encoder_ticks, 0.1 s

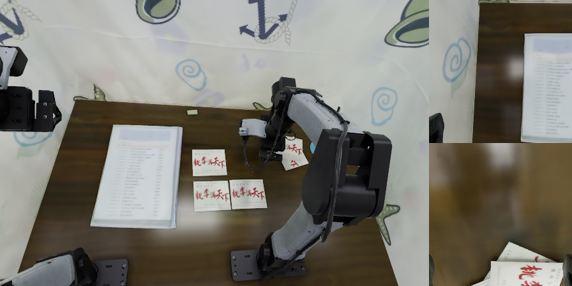R joints -6 104 72 -55 0 -86, 332 -266 59, 5 0 -100, 98 -18 5, 98. L joints 13 76 97 -84 5 12, 269 276 309, 46 1 -89, 0 -100 -2, 98. Camera -3 -5 706, 47 -14 -87, -7 -99 12
1978,3229,2864,1419,2045,1070,98,2196,2913,3155,1089,2106,2184,98

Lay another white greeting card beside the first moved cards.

1907,3268,2911,1411,2043,1004,98,2196,2913,3155,1089,2106,2184,98
